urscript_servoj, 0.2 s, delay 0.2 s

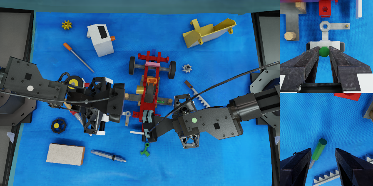R joints 16 17 18 -5 68 10, -76 -138 32, 14 -21 -97, 98 16 11, 32. L joints -10 -3 39 4 25 -6, -57 86 86, -5 -51 -86, -99 11 -1, 12. Camera -136 20 657, 23 -1 -97, 1 -100 1
servoj([0.2750, 0.3041, 0.3134, -0.0925, 1.1915, 0.1738]) # right
rq_move(127) # right
servoj([-0.1661, -0.0592, 0.6735, 0.0701, 0.4374, -0.1129]) # left
rq_move(206) # left

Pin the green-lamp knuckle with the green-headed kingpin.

servoj([0.2718, 0.3279, 0.3424, -0.0923, 1.1425, 0.1679]) # right
rq_move(126) # right
rq_move(255) # left
